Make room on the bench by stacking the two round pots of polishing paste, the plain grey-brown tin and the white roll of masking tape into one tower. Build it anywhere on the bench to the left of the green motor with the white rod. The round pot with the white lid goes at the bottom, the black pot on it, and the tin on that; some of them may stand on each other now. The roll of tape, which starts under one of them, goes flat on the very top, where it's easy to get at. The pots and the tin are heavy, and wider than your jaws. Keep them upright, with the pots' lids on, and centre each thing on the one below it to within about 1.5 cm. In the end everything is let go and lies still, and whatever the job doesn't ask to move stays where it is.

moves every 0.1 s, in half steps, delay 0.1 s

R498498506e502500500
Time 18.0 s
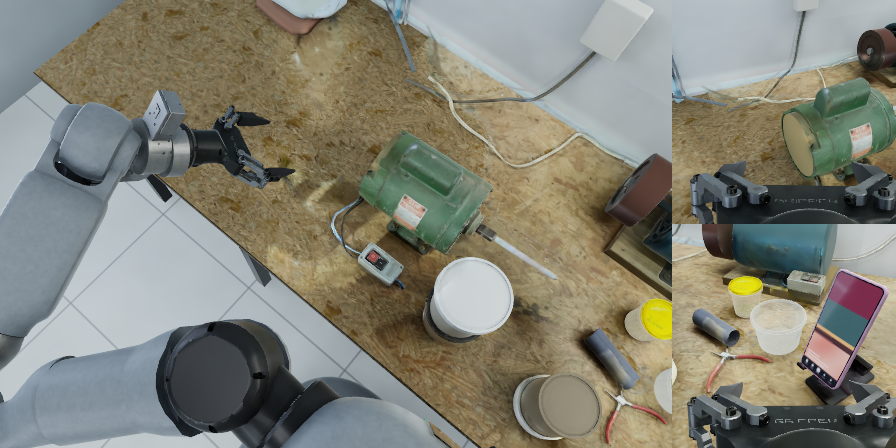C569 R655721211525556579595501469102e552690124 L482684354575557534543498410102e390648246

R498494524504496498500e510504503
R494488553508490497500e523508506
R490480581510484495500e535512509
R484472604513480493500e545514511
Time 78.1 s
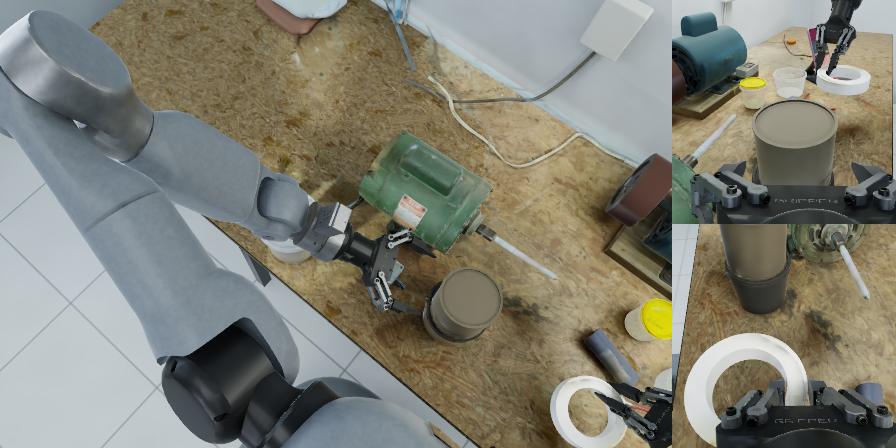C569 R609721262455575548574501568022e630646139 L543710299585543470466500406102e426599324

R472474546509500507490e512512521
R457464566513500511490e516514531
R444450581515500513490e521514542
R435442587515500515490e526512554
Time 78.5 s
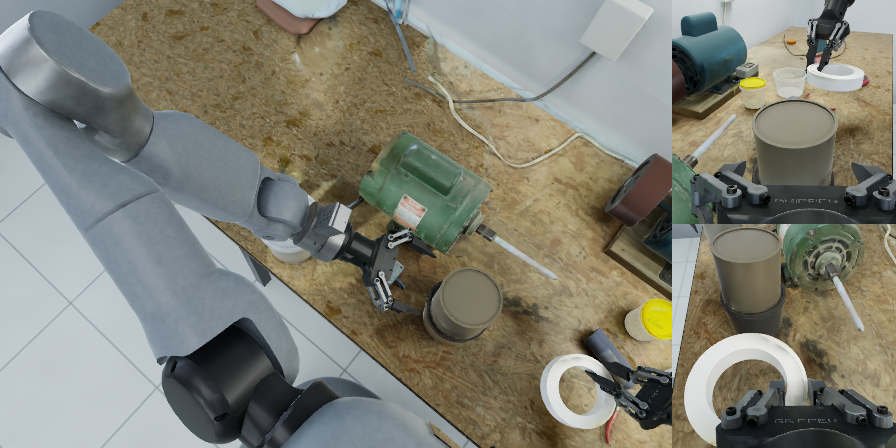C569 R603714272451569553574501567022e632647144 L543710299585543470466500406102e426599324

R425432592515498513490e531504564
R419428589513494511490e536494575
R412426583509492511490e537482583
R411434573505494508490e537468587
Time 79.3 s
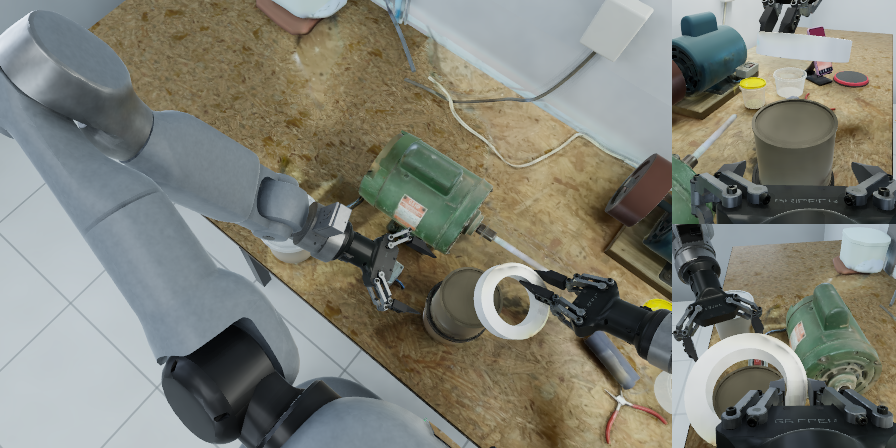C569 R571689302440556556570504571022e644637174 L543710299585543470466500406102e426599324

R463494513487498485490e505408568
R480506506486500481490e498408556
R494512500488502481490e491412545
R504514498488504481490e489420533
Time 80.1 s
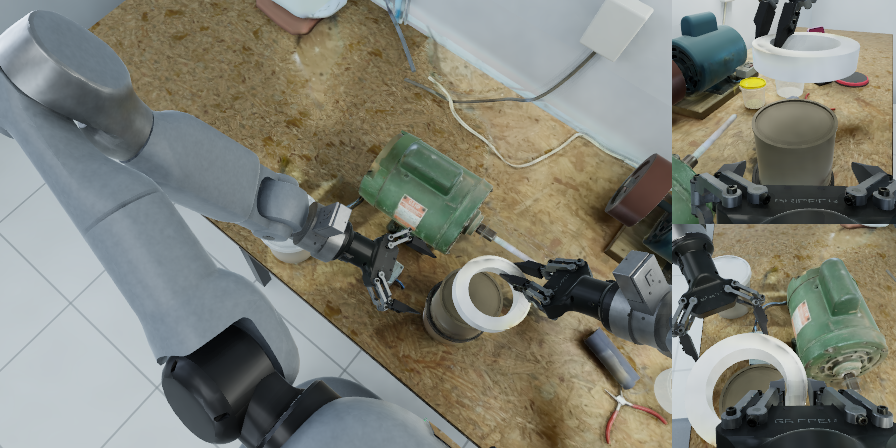C569 R565690303453575548573501569022e643609191 L543710299585543470466500406102e426599324

R506502502
hold
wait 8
R492526507
R487544513
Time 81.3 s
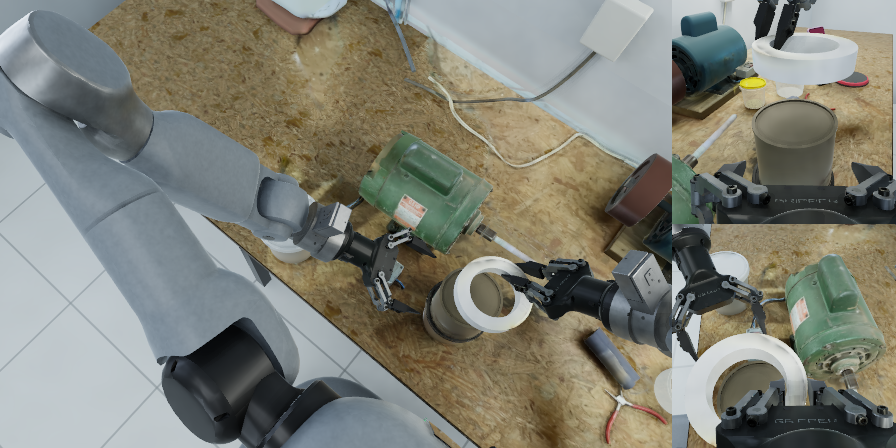C569 R566690304455575548573501568022e643607192 L543710299585543470466500406102e426599324

R483552507e493486543
R487540507e489474539
R494532506
R496522504
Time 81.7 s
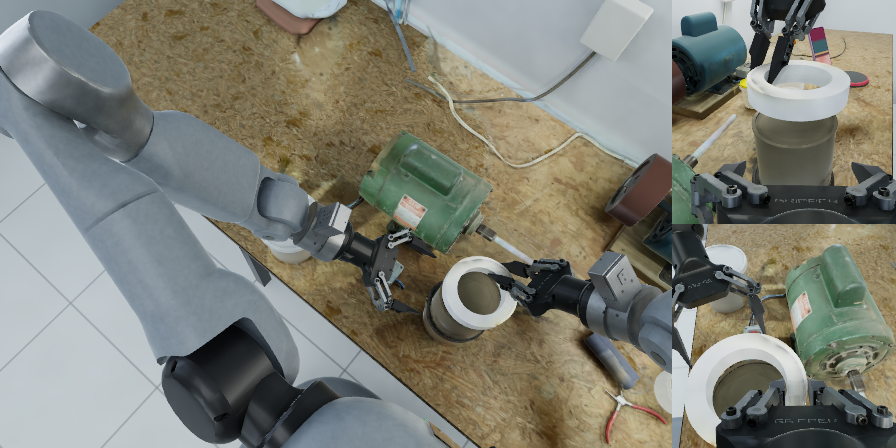C569 R563699306454575548573501568022e642606199 L543710299585543470466500406102e426599324

R496520502
R498518500e491480517
R498518498e489476517
R502514498
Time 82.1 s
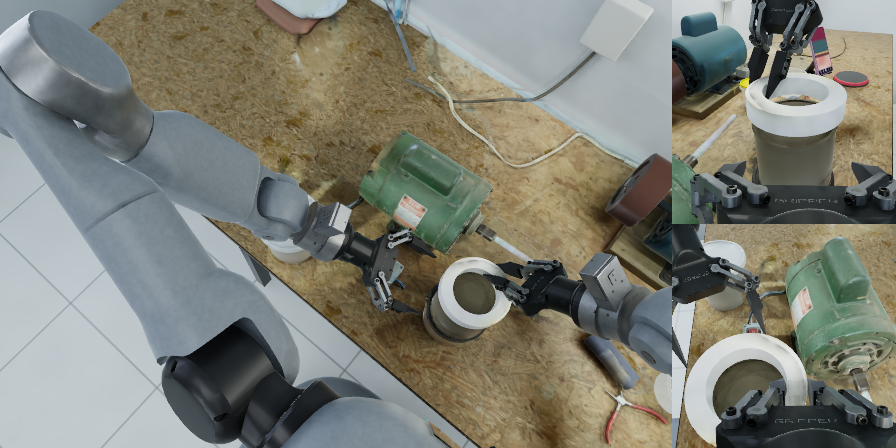C569 R563702307454575548573501568022e641605202 L543710299585543470466500406102e426599324

R500514498
R498512500
R498514498e495492512
R500510500e495488510
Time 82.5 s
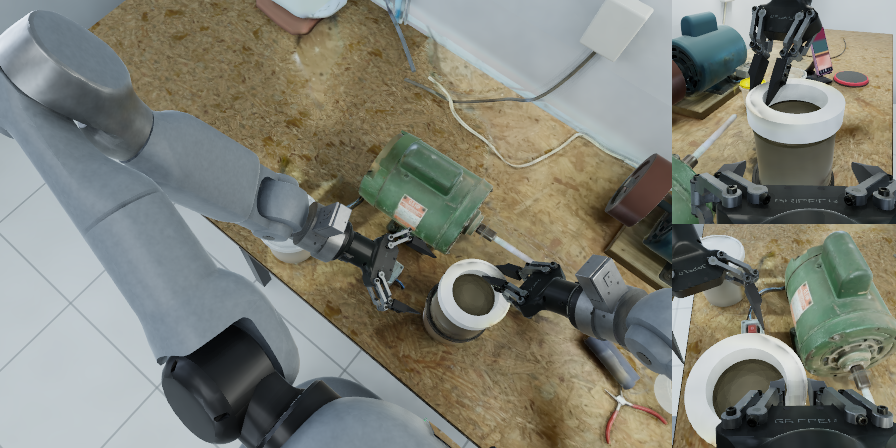C569 R563705307454575548573501568022e641604203 L543710299585543470466500406102e426599324

R502504498
R500500500
hold
hold
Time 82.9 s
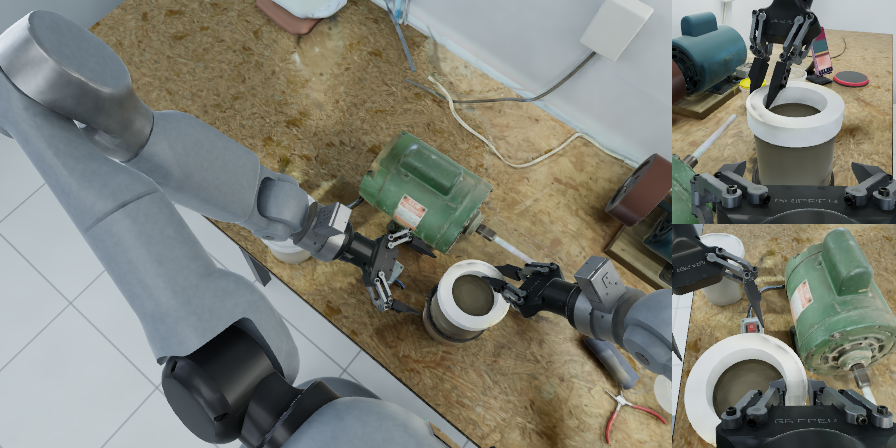C569 R563705307455575548573501568022e640602204 L543710299585543470466500406102e426599324

R500500500500500500540
R500498500500500500540
R500498500500500500540
R500500500500500500540
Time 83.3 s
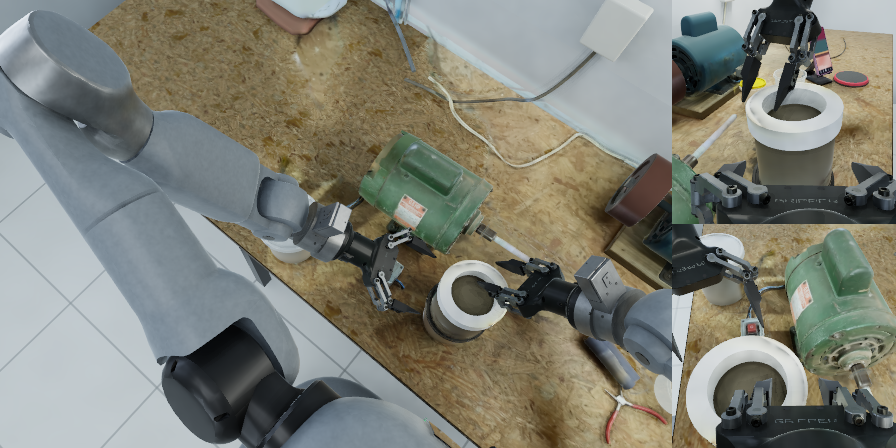C569 R563705307455575548573501568053e640602204 L543710299585543470466500406102e426599324

R506472494500500500540
R511446487500500500531e492460469
R519432482502500500515e488452453
R524438476500500498505
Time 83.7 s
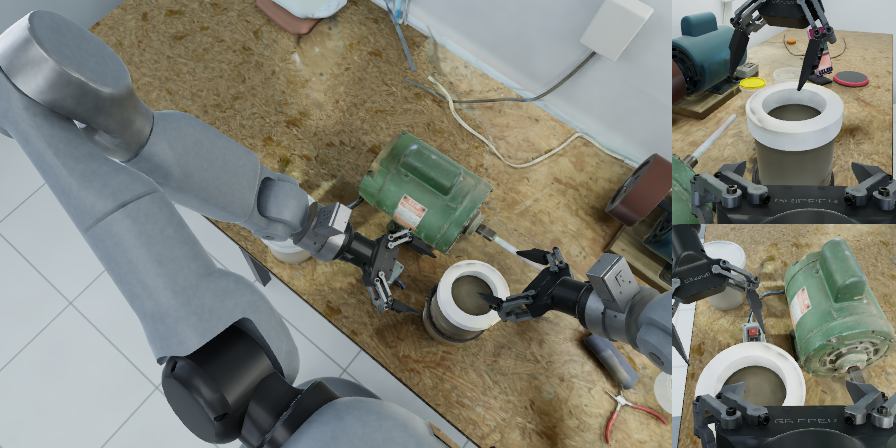C569 R564698306454575548573501568099e639598200 L543710299585543470466500406102e426599324

R517466483
R504488494
R498502494
R498502496
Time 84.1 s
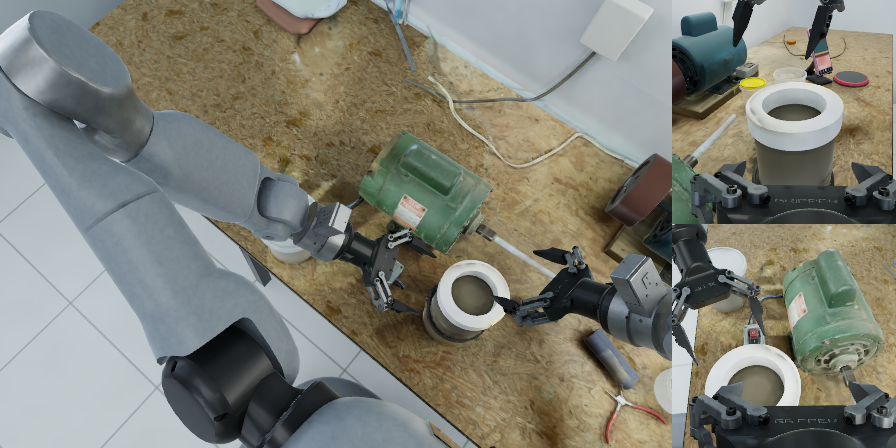C569 R567692303455575548573500568101e638594194 L543710299585543470466500406102e426599324

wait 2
R499504492500500502500e505512490
R496512478505500508500e519542464
R491518461509502513500e531578431
R487522443514506519500e530604399
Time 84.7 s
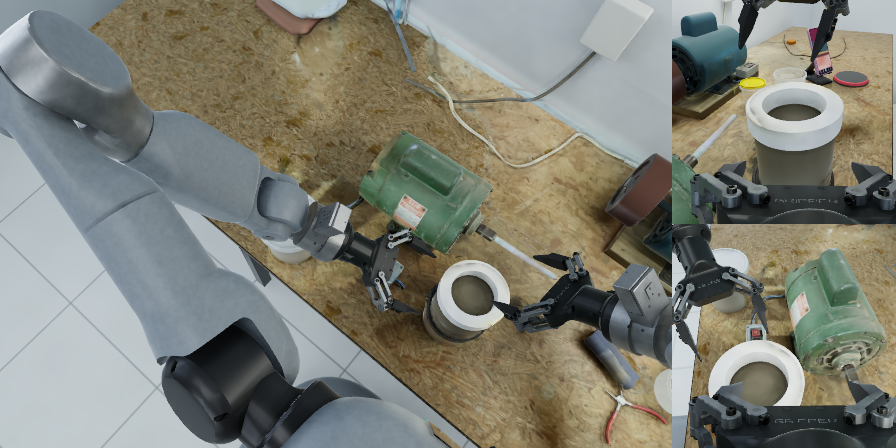C569 R567694301453573550573501568101e640600189 L543710299585543470466500406102e426599324

R489520435516510519500e516612376
R495518432515514517500e498606368
R497512440515516513500e482586375
R500508450511514509500e474560398
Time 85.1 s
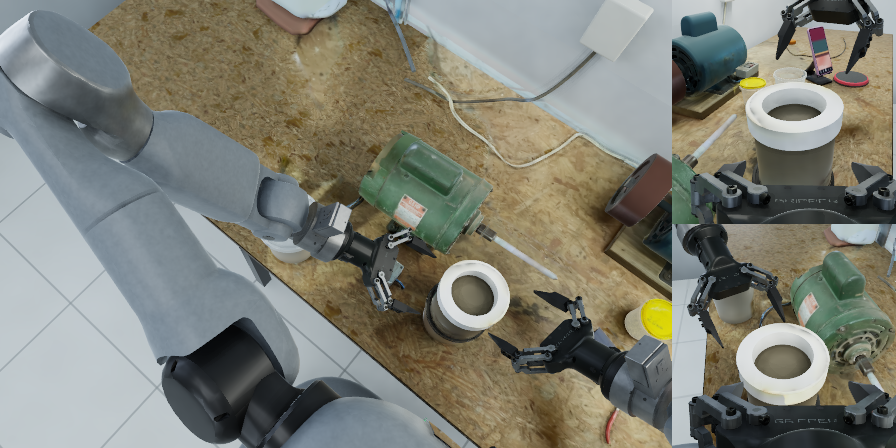C569 R567698289451562561578501562101e643619167 L543710299585543470466500406102e426599324

R497504468506508506500e479534435
R499500488e490514473
hold
hold
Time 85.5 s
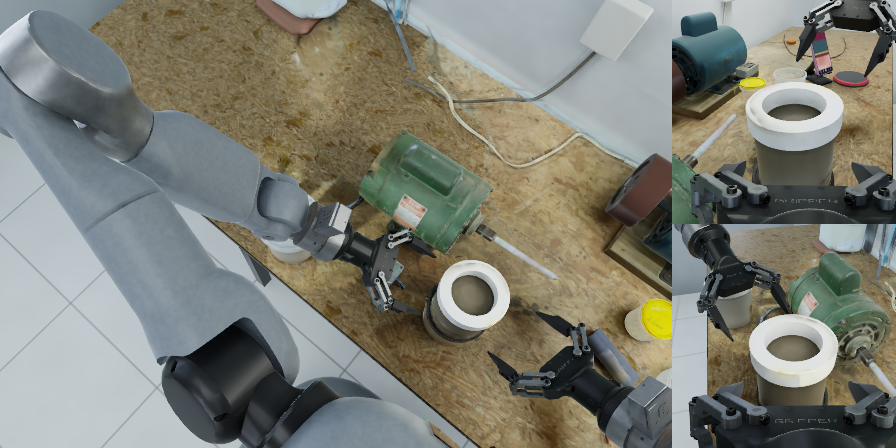C569 R567699283452558566581502558101e639626154 L543710299585543470466500406102e426599324

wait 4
L502502498e496506498
L503506492502508498500e480528498
L503514488504518498500e459560493
L504524498506520498500e445590486
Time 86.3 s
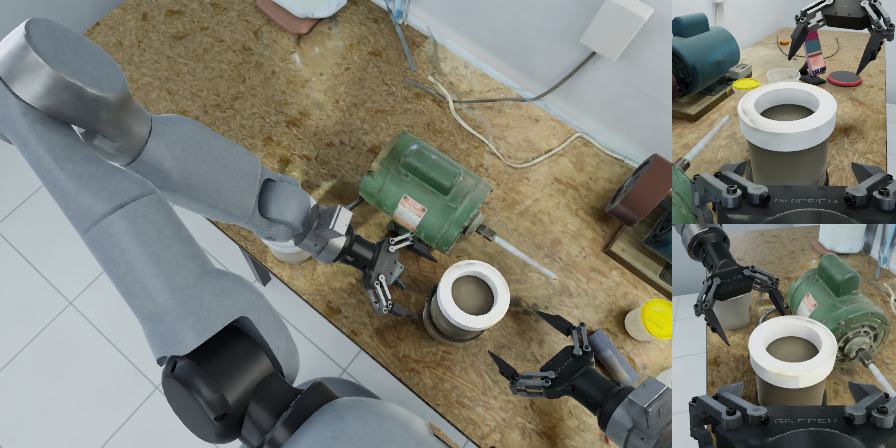C569 R567698283452558566581501558101e639626154 L543711297584543465462501408102e423604324

L503534512508518497500e440612477
L500542524508516501500e441628469
L497550538506512504500e451636458
L494552547504506506500e462636453
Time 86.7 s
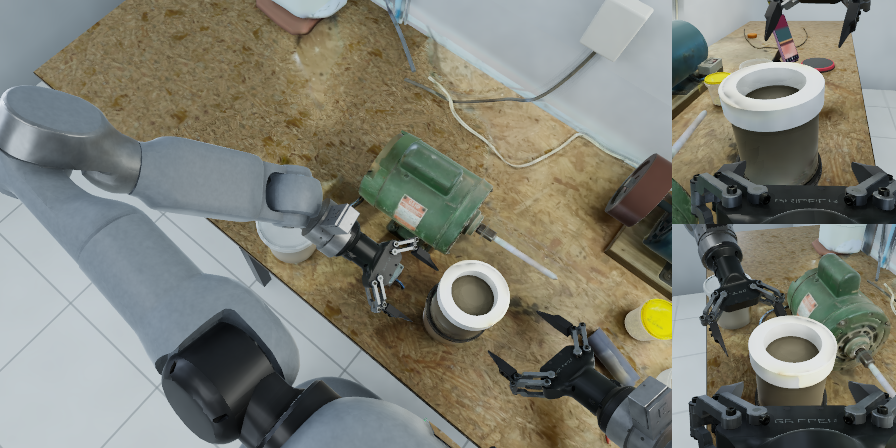C569 R567698283452558566581501558101e639626154 L543718297578545455448504415102e412627319

L490554547503500510500e474626448
L488546545499496510500e482604449
L489536535496494506500e493580458
L492524525498494504500e496548474
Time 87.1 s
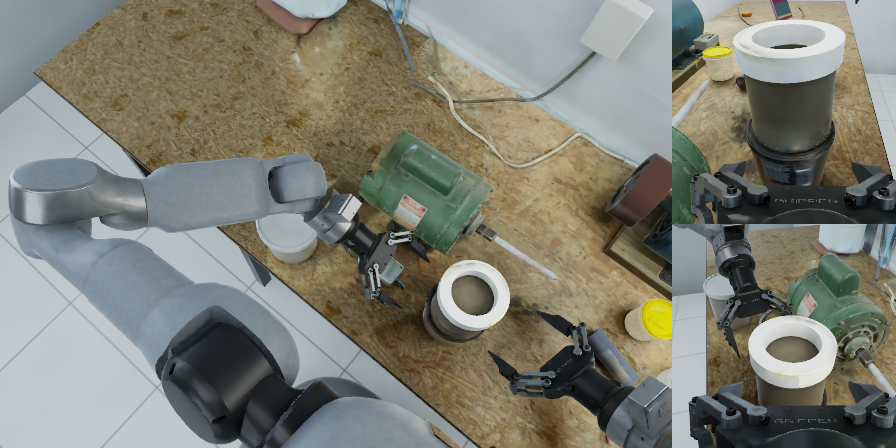C569 R567698283452558566581501558101e639626154 L540728304574549454447501415102e407650309

L495510512e499518490
L498502504
hold
hold
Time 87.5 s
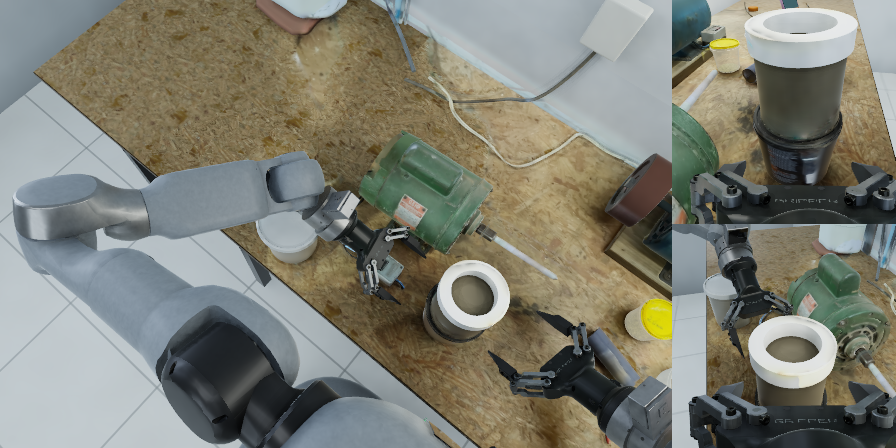C569 R567698283452558566581501558101e639627154 L540730306574550455448500414102e406655306

hold
R500512500502500502500 L500504500
R498522502504500502500 L502506498500496502500
R502534500502502504500 L504506496
R500534500502500506500 L503504490500496500500
R500538498502500504500 L505504492
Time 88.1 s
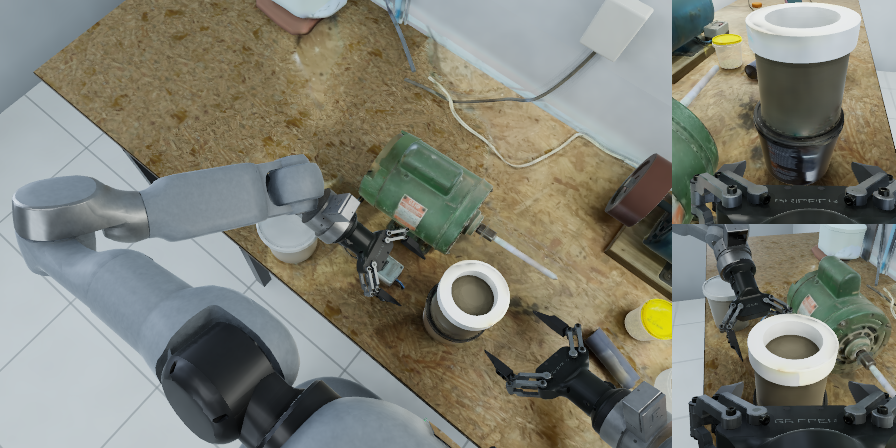C569 R566702284451554568581501558101e640628155 L540731306575551457451500413102e406655306

R500538498504500504500 L505504490500496502500
R500536498504500506500 L505502492500494502500
R502530500 L503500490
R502530500500502502500 L503502492500498500500
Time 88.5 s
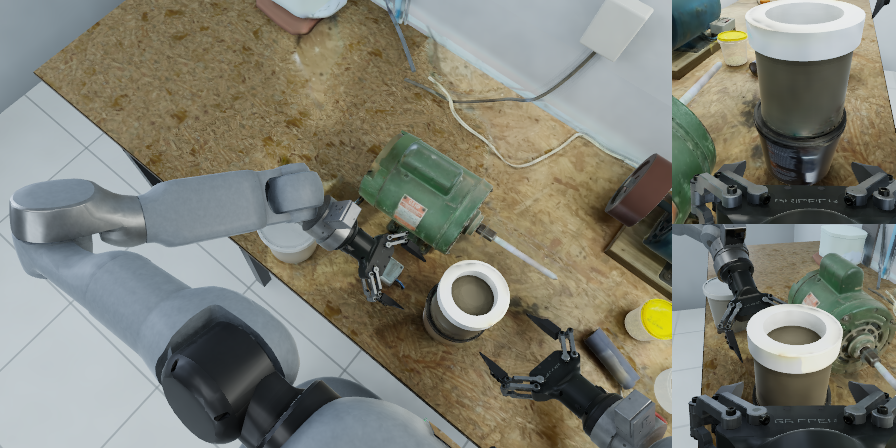C569 R566708284449550570581501559101e640630156 L541732305576552460454499411102e405655305

R500530502504500504500 L506504494502496500500
R500538498504500506500 L505504492
R502538500 L505502490500496500500
R500538500502500504500 L506502494500494500500
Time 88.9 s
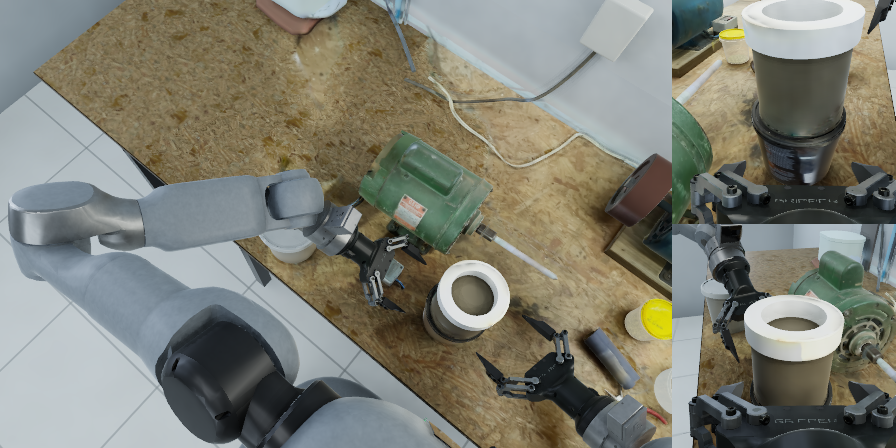C569 R566713285448546572581501558101e641633158 L541733304577552462456500410102e405655304

R500534500504500504500 L505504490
R502540498502502504500 L507504491500496500500
R500530500502500504500 L506502494
R500532500502500504500 L505502490500496502500
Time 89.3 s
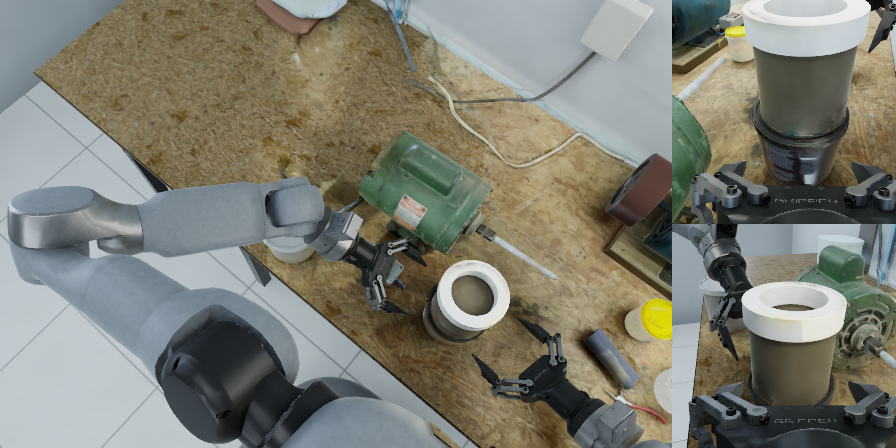C569 R565718285447542574581501558101e642636161 L542735303578552465459500409102e404656303

R500534500504500504500 L505504492
R500538498 L507502489500496500500
R500538500502500504500 L505504492
R498534502504500504500 L505504490500496500500
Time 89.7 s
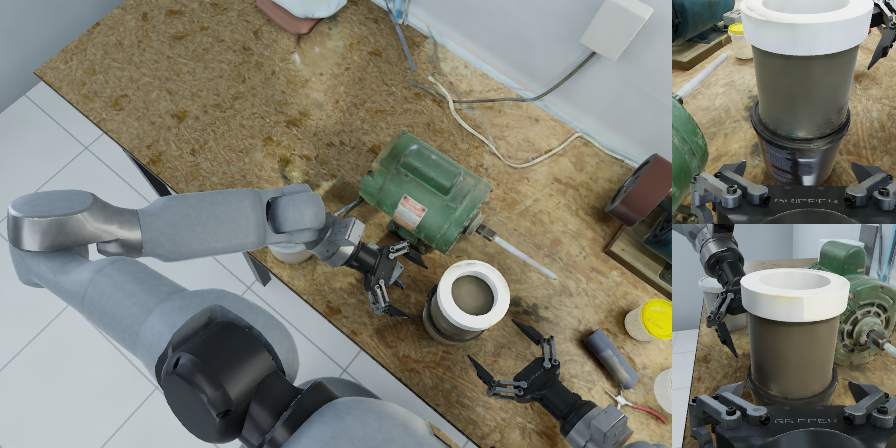C569 R565723286446538575581501558101e643639165 L543735302578553468462500408102e404657302

R500540500502500504500 L505504492500494500500
R500536500504500504500 L505504490
R502534500 L505504490500496500500
R500536500502500504500 L507504491
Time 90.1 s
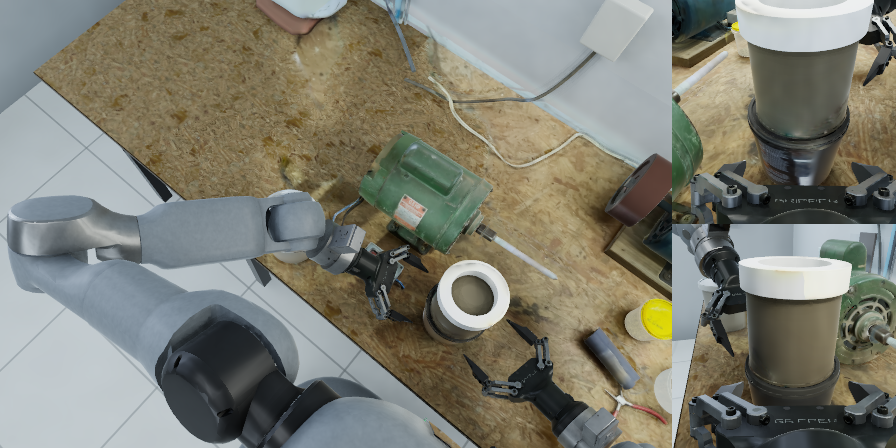C569 R564729286445533576581501558101e643643169 L544737301579554470465500406102e403658301

R498534502504500504500 L507504489500496502500
R498538502502500502500 L509504493
R496536504502500504500 L511502489502496500500
R498534504504500504500 L509504491
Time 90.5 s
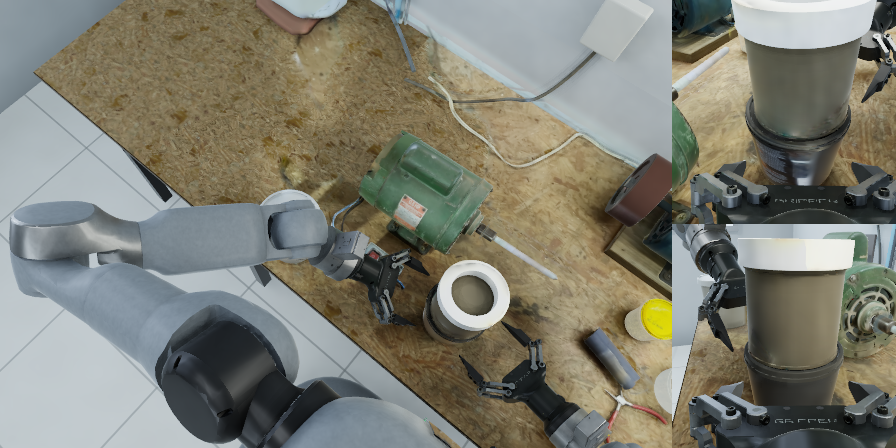C569 R564735287444529577581502558101e643648173 L545738300579555473468500405102e403660299

R500532504504500502500 L507504487500496500500
R499526508 L511506493
R495520510502500502500 L513506491
R493514511e494524504 L512504495
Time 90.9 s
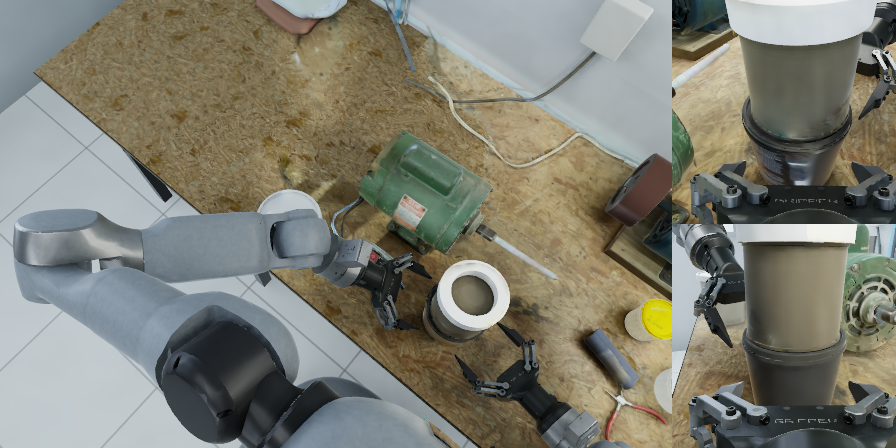C569 R563739288443526578581501558101e642652176 L547740298580555475470500404102e404662298

R493514511e494520500 L512508497
R493508511 L512508497
R493506511 L512508495
R495506510 L512508497
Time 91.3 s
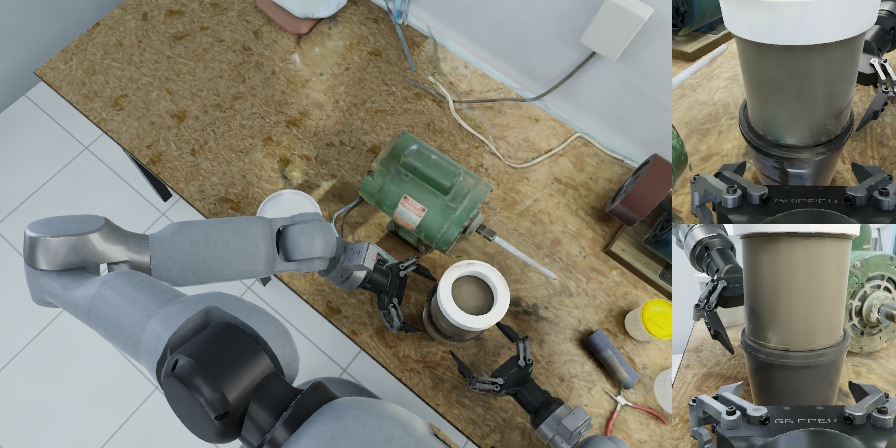C569 R561741290443525578581502559101e642656178 L549741297580555475470500404102e405666297

R495508510 L510508497
R495508510 L508506499
R495506508 L508506497
R497506508e496512496 L510506497
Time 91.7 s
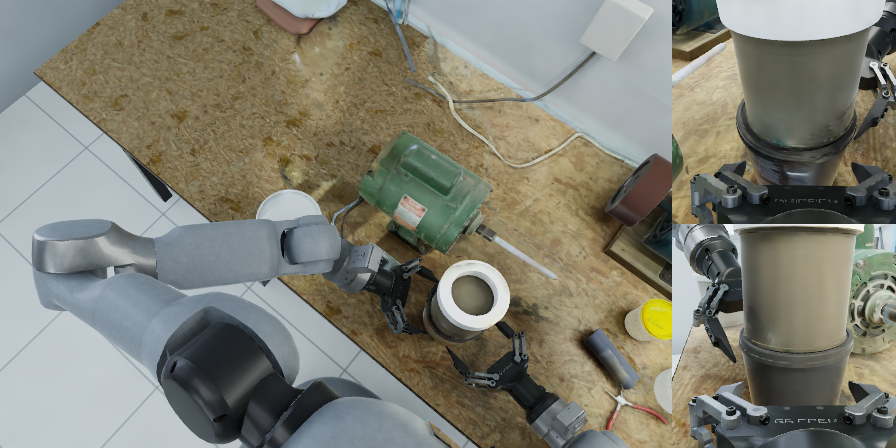C569 R560742292443525578581502559101e641657179 L551742297580555475470500404102e407669297

R497506508e496514496 L510506497
R497506508 L508506499
R495506508 L508506499
R495506508 L508506497
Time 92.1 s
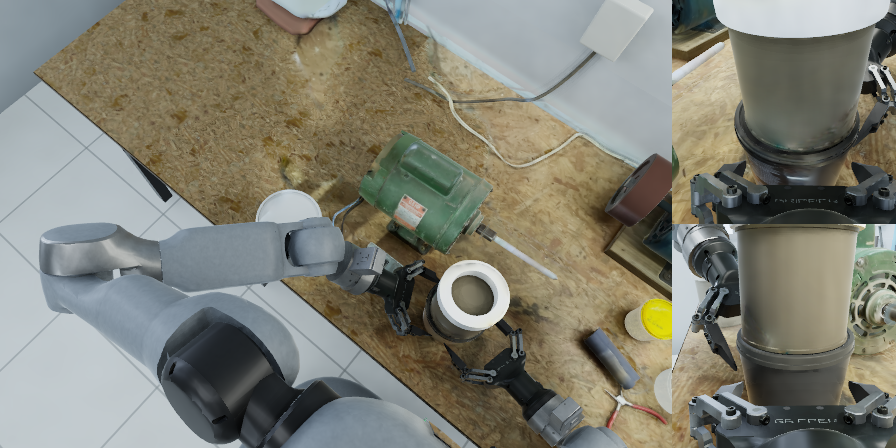C569 R559742294443525578581502558101e641659180 L553743296580555475470500404102e408671297

R497506508 L508504497
R497506508 L508506497
R495506508 L508506499
R496506506 L506504498
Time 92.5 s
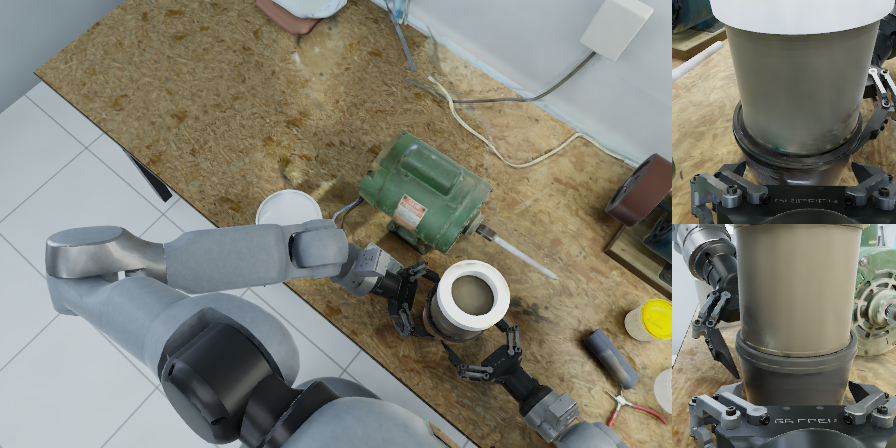C569 R558743295443525578581501559101e641660181 L554744296580555475470500404102e409673296

R498504502
Re497506492
Re497506492
hold
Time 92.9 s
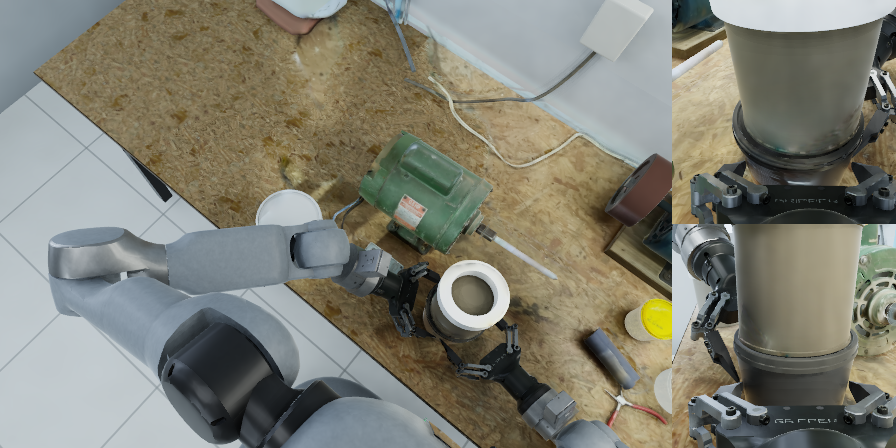C569 R557743296443525578581501558102e640661181 L555745296580555475470500404102e409674296

hold
hold
R500502500500500500460 L502500498500500500460
R498502502500500500460 L502500498500500500460
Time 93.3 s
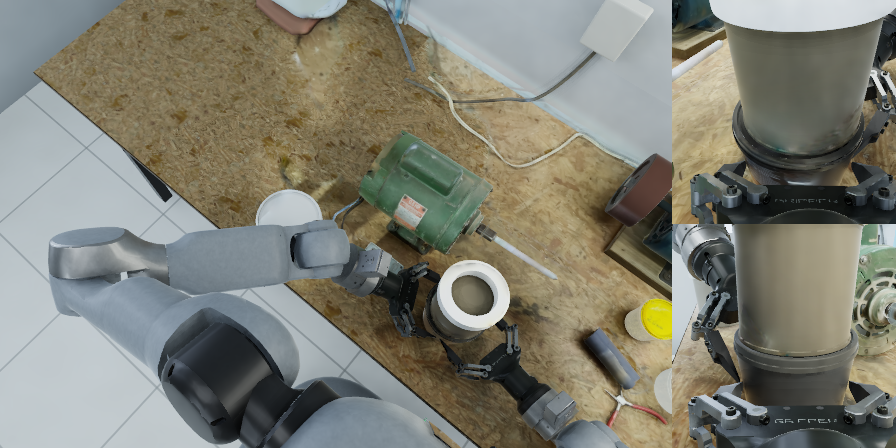C569 R557743296443525578581501558101e640661181 L555745296580555476471501404100e409674296

R498502502500500500460 L502500496498500500460
R496502504500500500460 L504500496498500500460
R496490504500500500460 L504488496498500500460
R496478504 L504476494
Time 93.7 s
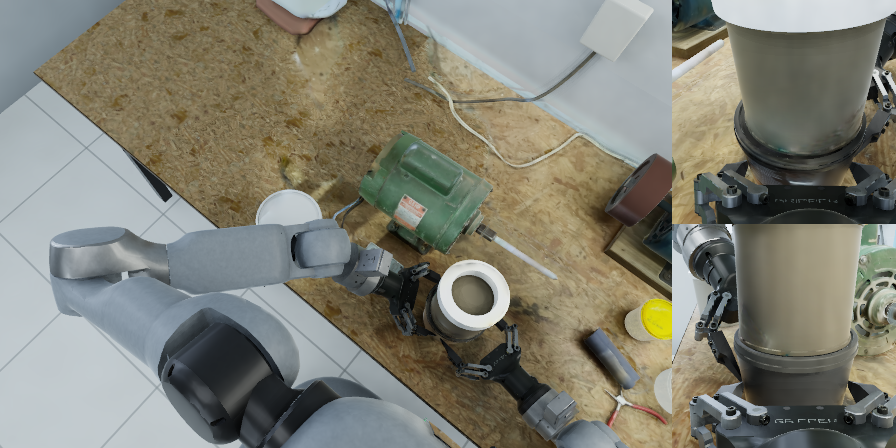C569 R557743296443526578581501558100e640661181 L555745296580556476471500404098e409674296

R496468502 L504464494
R498458504 L508454495
R501452508 L510450499
R501454510 L510452499
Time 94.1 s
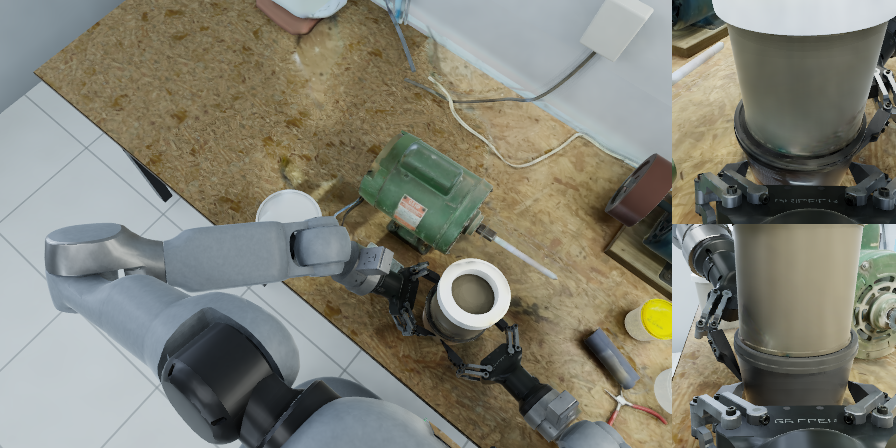C569 R557740295443527578581502559100e641659179 L554742295579557475471498404097e409672297

R501466510 L510464499502502494490
R501478508 L510476499502502494490
R499484508 L510482497
R499484508 L510482497
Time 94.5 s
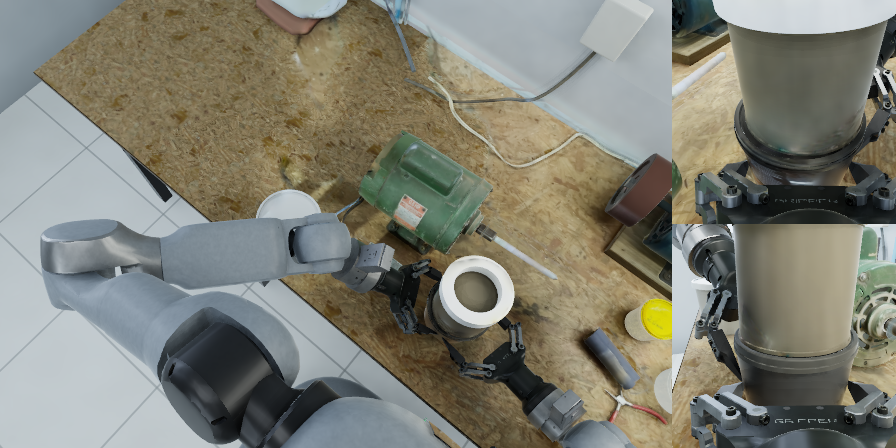C569 R557737295443527578581502558100e641657178 L554739296579556475471499404097e408671298

R499484508 L510482497
R499484508 L510482497
R499486508 L508484497
R496488504 L506486496
R496490502 L506490494
R496492502 L506490494
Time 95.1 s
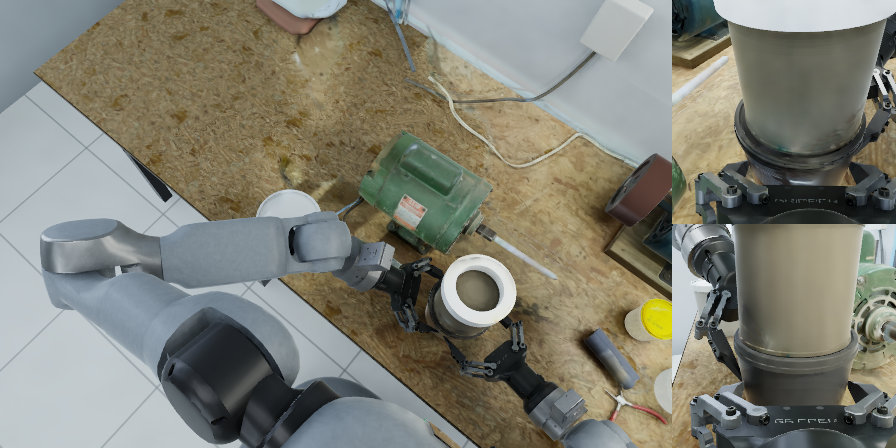C569 R558736296444527578581502558100e641657178 L555738296579556476471500404097e408670298

R496492502 L504492494
R496494502 L504492494
R494494502 L504492494
R494494502 L504492494
R494494502 L504492494
R494494502 L504492494
R494494502 L504492494
R494494502 L504492494
R494494502 L504494494
R494494502 L504494494
R490484505 L498484496
R485474507 L492474499
R479472510 L488470501
R475474510 L484472501
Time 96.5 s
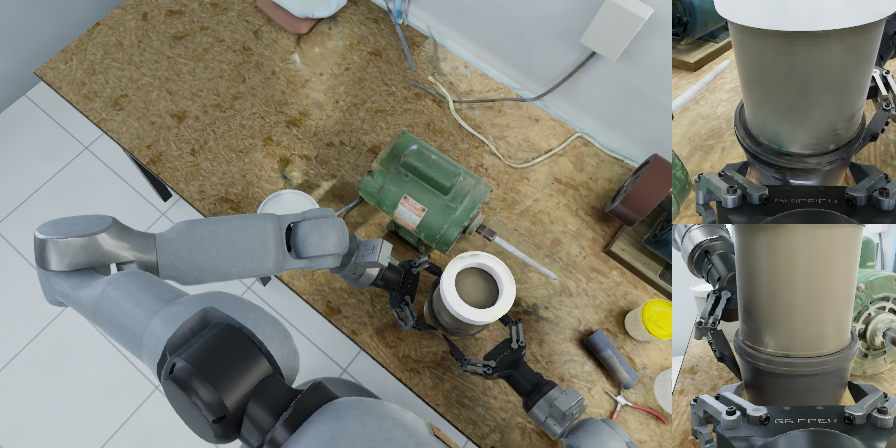C569 R556733297444526578581502558100e642656178 L553735297579556476471500404097e407667298

R473476510 L482476501500500500490
R475476510 L484476503
R475478512 L484476503
R473478512 L482476503
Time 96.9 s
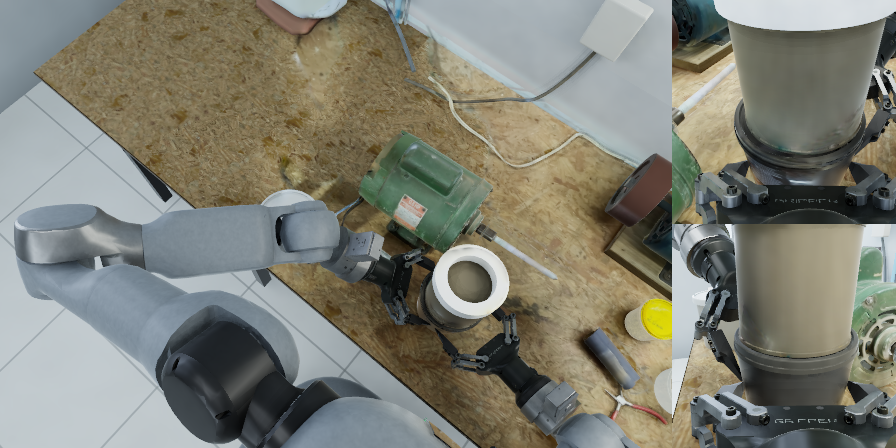C569 R552730299444526578582502558099e642656180 L549731299579556476471500404097e404661299

R473478512500498500490 L480478504
R473478512 L482478503498500498490
R473478512 L482476503
R473480510 L482478501
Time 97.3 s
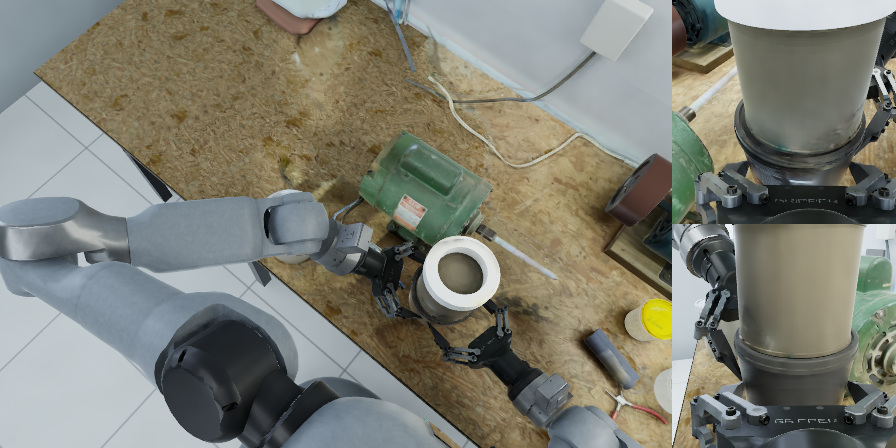C569 R548726301444527578581502558099e642656182 L545728301579556477472500404097e401655298

R473480512 L482480501
R471480512502496500490 L482480503
R471480514 L480478504500500498490
R471480512 L480478504
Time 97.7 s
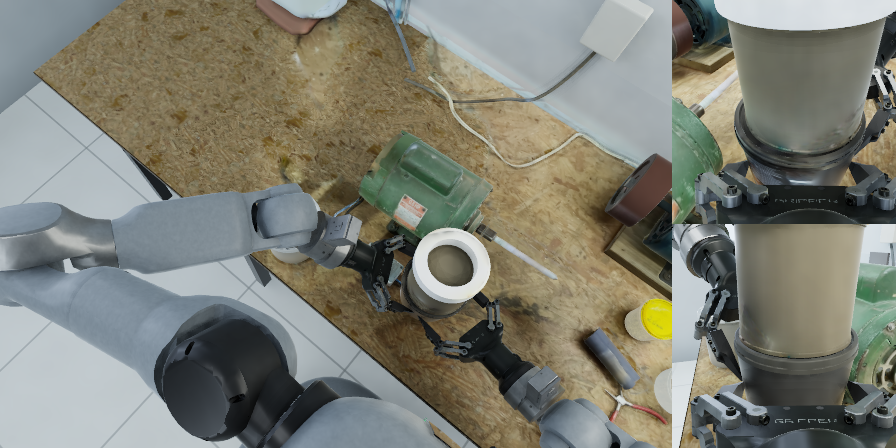C569 R544723303443527578581502559099e642657185 L541725304580556477472500404097e398652294

R471482510 L480480502
R473482510 L484482501
R473484512 L482482503498500498490
R471484512 L480482504
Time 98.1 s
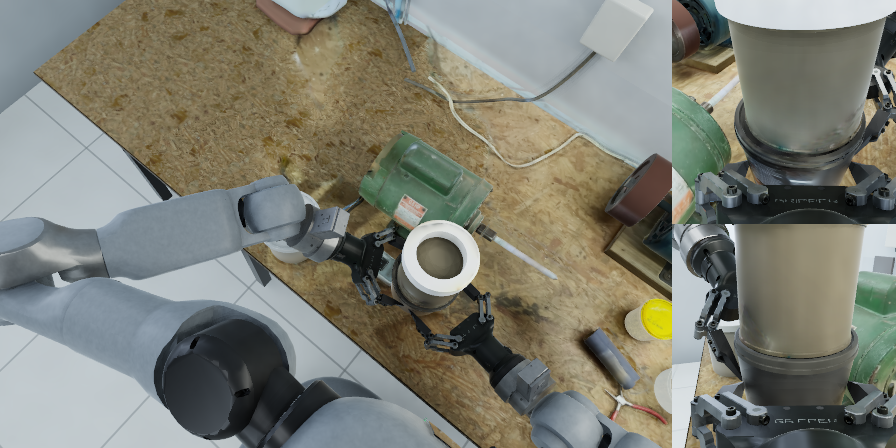C569 R539721305443526578581501559099e642658189 L536722306580556478473501404097e396652288

R469484514500496502490 L480482506
R469484514 L480484506
R469484514 L478484506498500498490
R471486510 L480486502
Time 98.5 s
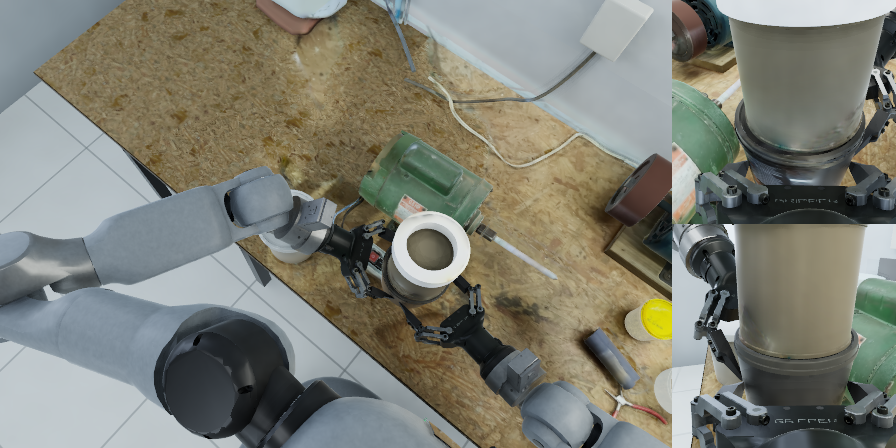C569 R535718308442526577580502560099e641659193 L531720309580556478474500404097e394653283

R471486510 L482486501
R471484512 L480484504498500498490
R469484514502496500490 L478484504
R469484514 L480484504
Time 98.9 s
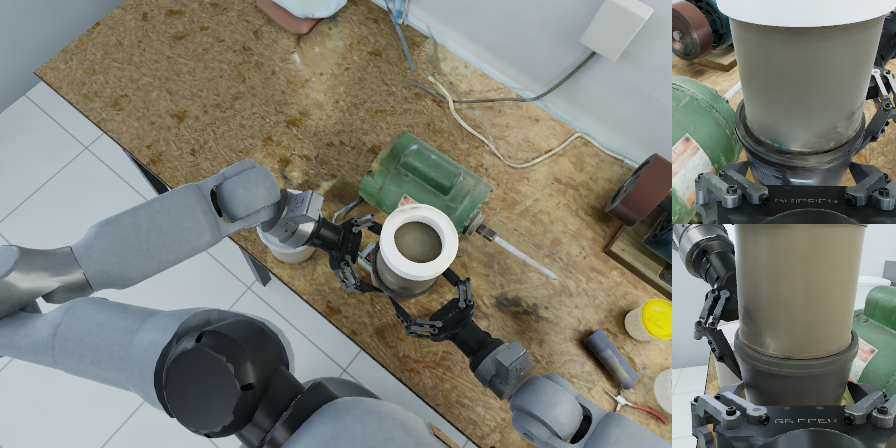C569 R530716310441526577580502560099e640660198 L527717311580556479474501403097e393653278

R469484514 L480484506498500498490
R471486512 L480486504
R471486512 L482484501
R471484512 L480484502
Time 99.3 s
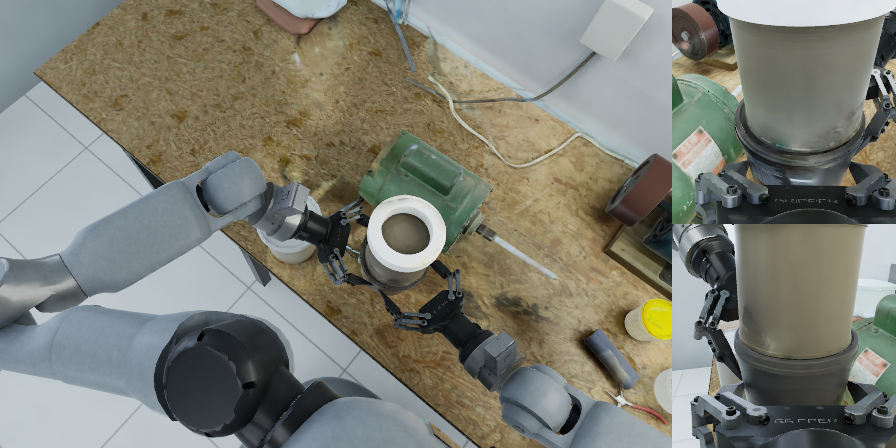C569 R525714313441526576579502561099e639661203 L522715313580556480475501403097e392653273

R469482512500496500490 L480482504498500498490
R469484512 L480482504
R471482514 L480482504
R471484512 L482484501
